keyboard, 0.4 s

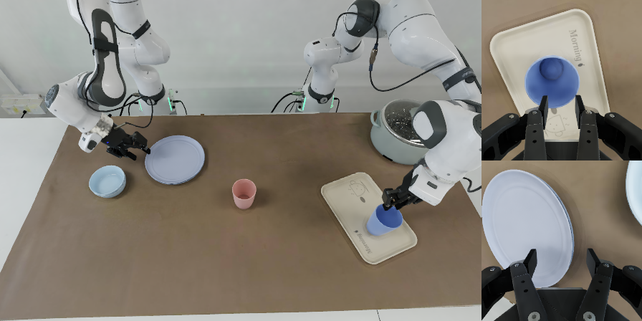R -360 827 596, 47 88 5, -88 47 -8, 66. L 456 733 348, -9 100 0, -99 -9 -9, 36. Camera 892, 1 82 57, 100 -1 0

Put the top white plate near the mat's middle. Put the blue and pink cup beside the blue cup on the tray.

L> a55 w12
